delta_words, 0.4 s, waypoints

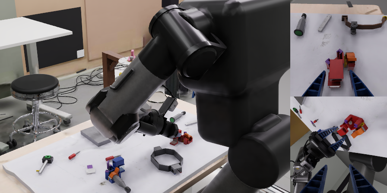R 205 611 1396, -54 53 -66, 75 66 -8, 38. L 111 715 1314, 55 53 65, 76 0 -64, 39. Camera 768, 0 40 92, 100 0 0

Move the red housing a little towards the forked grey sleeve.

R right 0 close 1 L right 5 down 6 away 9 tipaway 0
